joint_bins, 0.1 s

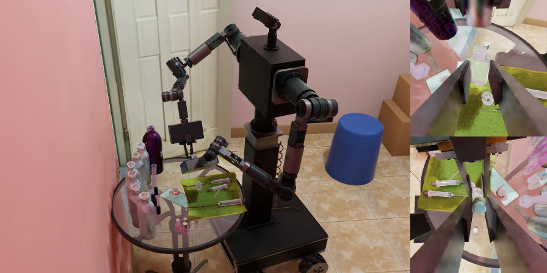R joints -32 91 26 -75 62 78 -23, 416 77 151, 2 46 -89, 100 -5 -1, 15. L joints -99 -82 127 -115 -40 84 41, 415 115 99, 7 -66 -75, -100 -7 -4, 22. Camera 864 1539 1303, -28 -78 -56, -94 34 0

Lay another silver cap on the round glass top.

128 128 127 126 124 131 144 27 133 131 121 126 120 123 134 34
